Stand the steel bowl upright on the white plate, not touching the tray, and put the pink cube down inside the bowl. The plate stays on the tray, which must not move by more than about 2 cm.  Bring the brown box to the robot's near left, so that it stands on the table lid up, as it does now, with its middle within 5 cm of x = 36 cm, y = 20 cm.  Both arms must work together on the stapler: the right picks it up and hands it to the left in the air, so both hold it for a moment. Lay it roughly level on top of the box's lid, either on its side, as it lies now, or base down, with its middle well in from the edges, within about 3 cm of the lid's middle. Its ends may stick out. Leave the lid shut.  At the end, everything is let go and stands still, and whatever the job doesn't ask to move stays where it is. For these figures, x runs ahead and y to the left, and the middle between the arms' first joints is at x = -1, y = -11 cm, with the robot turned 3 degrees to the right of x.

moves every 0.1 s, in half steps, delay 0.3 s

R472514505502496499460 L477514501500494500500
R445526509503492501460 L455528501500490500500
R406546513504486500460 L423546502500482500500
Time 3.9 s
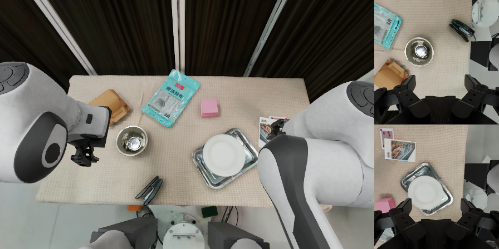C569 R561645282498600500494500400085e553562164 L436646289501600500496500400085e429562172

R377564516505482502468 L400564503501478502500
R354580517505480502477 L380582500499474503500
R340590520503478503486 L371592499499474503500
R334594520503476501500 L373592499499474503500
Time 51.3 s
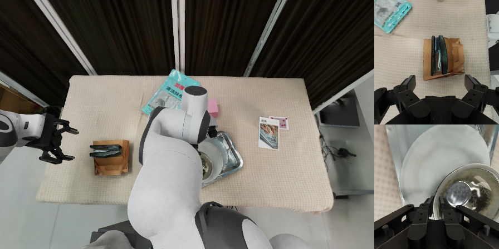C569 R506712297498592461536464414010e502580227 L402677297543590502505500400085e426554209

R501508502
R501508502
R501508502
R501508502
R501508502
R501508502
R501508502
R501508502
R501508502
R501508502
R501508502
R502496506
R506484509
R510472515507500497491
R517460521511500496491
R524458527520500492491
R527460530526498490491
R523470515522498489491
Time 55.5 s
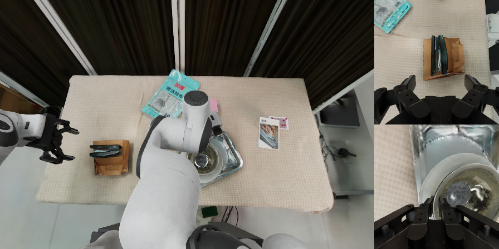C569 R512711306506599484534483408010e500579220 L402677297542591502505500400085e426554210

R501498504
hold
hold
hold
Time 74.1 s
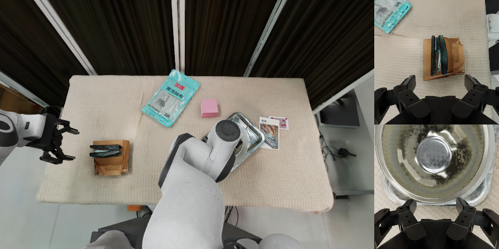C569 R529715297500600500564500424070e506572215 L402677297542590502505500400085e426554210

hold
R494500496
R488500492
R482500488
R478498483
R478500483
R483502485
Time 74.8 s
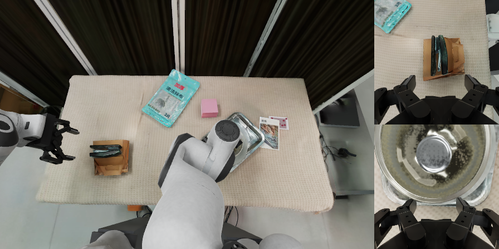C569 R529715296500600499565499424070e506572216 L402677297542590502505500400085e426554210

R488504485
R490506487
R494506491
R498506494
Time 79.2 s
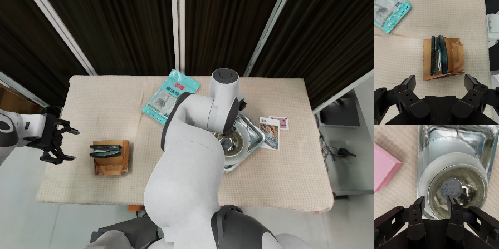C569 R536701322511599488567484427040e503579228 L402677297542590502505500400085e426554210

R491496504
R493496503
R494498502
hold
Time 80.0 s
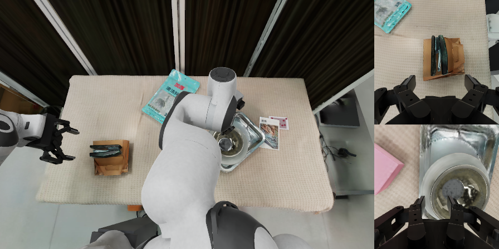C569 R535701323511599487566483427040e503580229 L402677297542590502505500400085e426554210

R499528498
R499540498
R501542502
R503540507
R503532512
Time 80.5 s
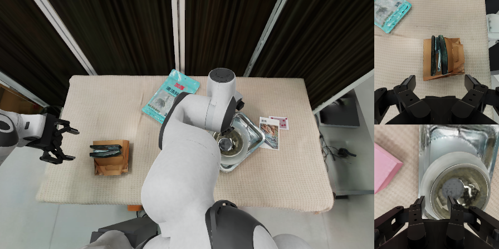C569 R535703322512598486566482427040e502581230 L402677297542590502505500400085e426554210

R501526514507500502500
R501522514507498502500
R501522514505498502500
R501524514505498502500
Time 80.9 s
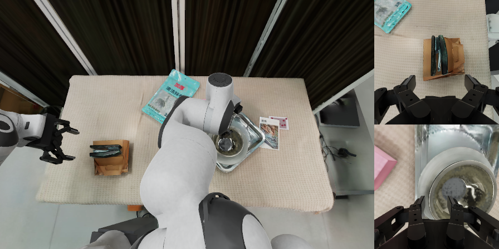C569 R535708321512598485565480427040e501583232 L402677297542590502505500400085e426554210

R501518514505496502500
R501514514507496502500
R501508514507496502500
R501506513508496503460
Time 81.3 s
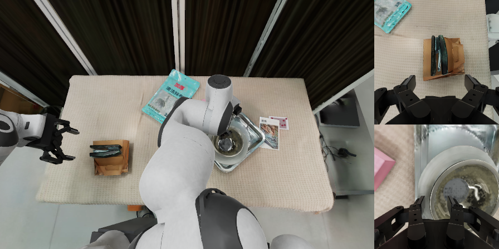C569 R535711321512598484564480426040e500585233 L402677297542590502505500400085e426554210

R501504513506496504460
R501504513506496504463
R501504508505496502473
R501504504503496501482
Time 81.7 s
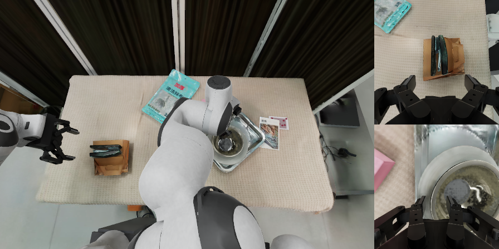C569 R535712321512598485564481426033e500586234 L402677297542590502505500400085e426554210

R501504502503498501489
R500504500503498501490
R500504500503498501490
R500504500503498501490
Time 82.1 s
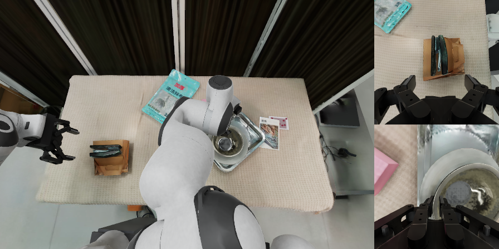C569 R535711323511598486565482426010e500586234 L402677297542590502505500400085e426554210

R500504500
R500504500
R500504500
R500504500
R500504500
R500504500
R500504500
R500504500
R500504500
R500504500
R500504500
R500504500
hold
R503502501
R506500504
R510498509
R515498516
R521498520
R525500525
R525500525
R516502519
R514502518
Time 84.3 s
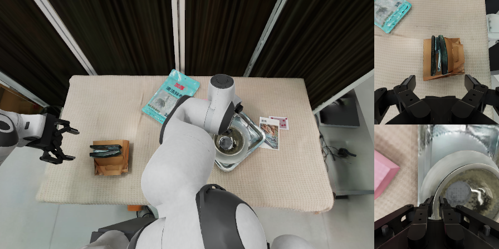C569 R537711324511599487565483426010e501586235 L402677297542590502505500400085e426554210

R510502515
R511502517
R510502513
R510502513
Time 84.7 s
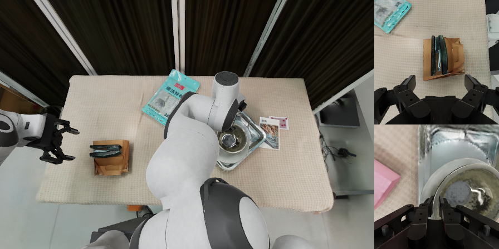C569 R539711327511599488565484426010e502586237 L402677297542590502505500400085e426554210

R511504513
R509504512
R507504508
R504504505
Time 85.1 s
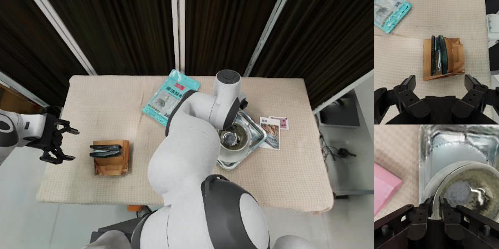C569 R541711329511599488565484426010e502587239 L402677297542590502505500400085e426554210

R503504501
hold
hold
hold
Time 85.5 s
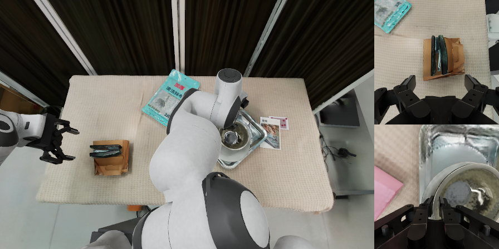C569 R542711330511599488565484426010e502587240 L402677297542590502505500400085e426554210

hold
hold
hold
R499500496
R497496493
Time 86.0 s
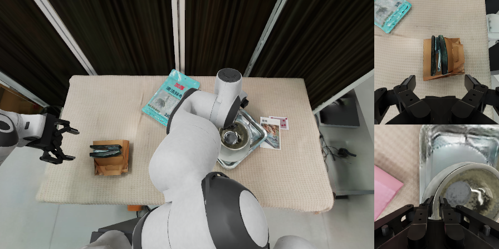C569 R542711330511599488566484427010e502588240 L402677297542590502505500400085e426554210

R492494486
R487492479
R483494474
R481494469
R483496468
R488500468
R491500471
R494502474
R494502474
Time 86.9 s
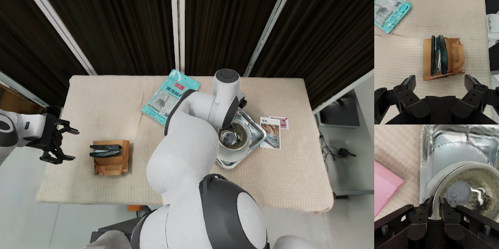C569 R540711329511599488567484427010e501588239 L402677297542590502505500400085e426554210

R494502474
R494502474
R494502474
R495502476498504501530
R496502478500504500530
R496500480500504500529
R498496490500502500520
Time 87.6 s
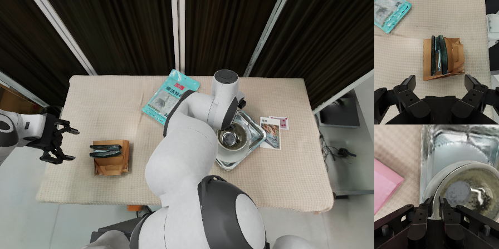C569 R540711328511599488567483428011e501588238 L402677297542590502505500400085e426554210

R500492500502502499512
R500488506
R498488507
R498492505
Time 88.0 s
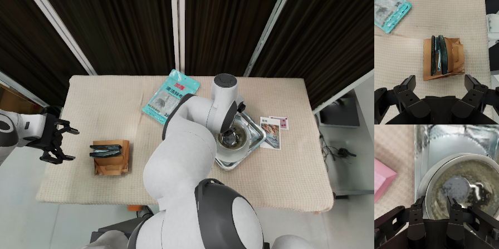C569 R539713325511598486566482427039e500588237 L402677297542590502505500400085e426554210

R498494501
hold
hold
hold
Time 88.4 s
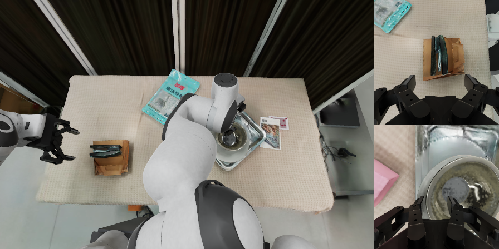C569 R539711326511599488566483426041e500587236 L402677297542590502505500400085e426554210

hold
R504488499
R504474499
R502450499
R499430496
R510424498497500503530
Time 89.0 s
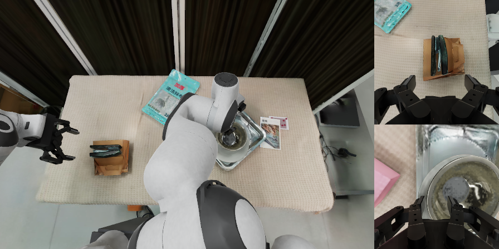C569 R539711326511599488566484426041e501586236 L402677297542590502505500400085e426554210

R522428500498500505530
R549450509498502507527
R569470516501502508518
R566486515498500507509
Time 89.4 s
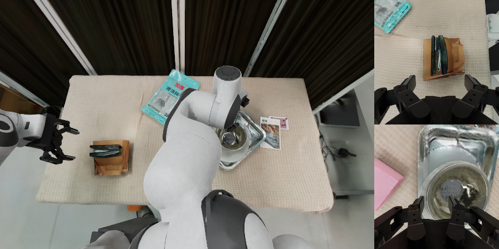C569 R541702328512599490566484426048e502583233 L402677297542590502505500400085e426554210

R573496523501498508500
R578500529501496508500
R570500535503496507500
R571500543506496509500
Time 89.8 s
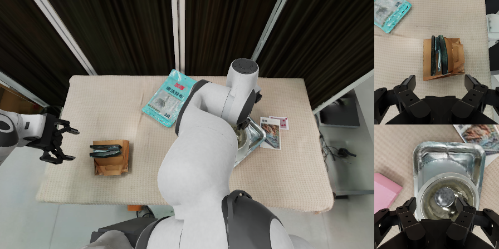C569 R550696329510599491563487424071e506580235 L402677297542590502505500400085e426554210

R572502551508496510500
R563504550509494512500
R568506553509496512500
R571506556509496512500
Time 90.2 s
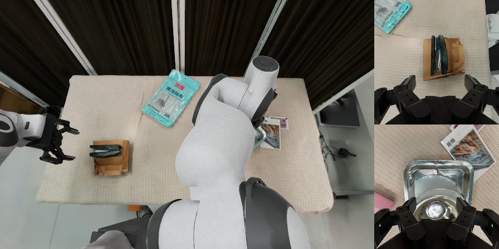C569 R564696332508599492562489423071e511580241 L402677297542590502505500400085e426554210

R564506554508496510500
R569510555508496510500
R568516553508494510500
R555520547507494508500
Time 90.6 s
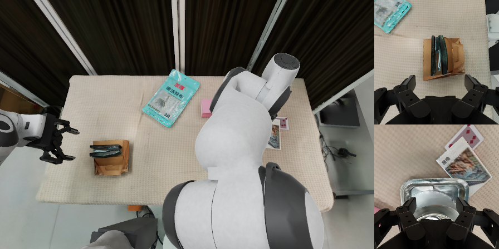C569 R574696336505600495562493422071e516580246 L402677297542590502505500400085e426554210

R542536541504494505500
R527548535503494503500
R517556532503494501500
R514554529502494499500
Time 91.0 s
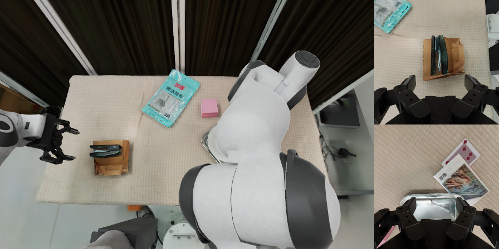C569 R584696340501600498562498421071e522581252 L402677297542590502505500400085e426554210

R512552525501494497500
R510546524499494498500
R509542522500494500500
R507540523502494499500
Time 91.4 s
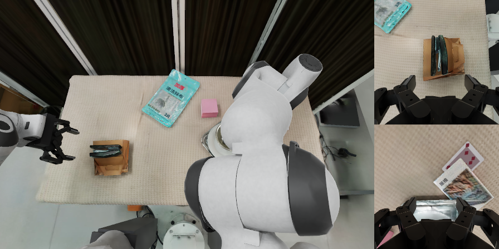C569 R586700342499600499561500421071e524583255 L402677297542590502505500400085e426554210

R509540522502494499500
R508540520502494499500
R508536520500494500500
R508530520500494500500
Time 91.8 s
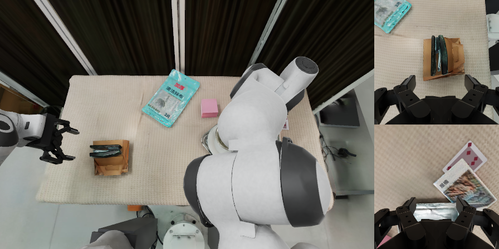C569 R586704342500600499561499421071e523586257 L402677297542590502505500400085e426554210

R508524520500494500500
R508522520503494501500
R505520519503494501500
R507520517
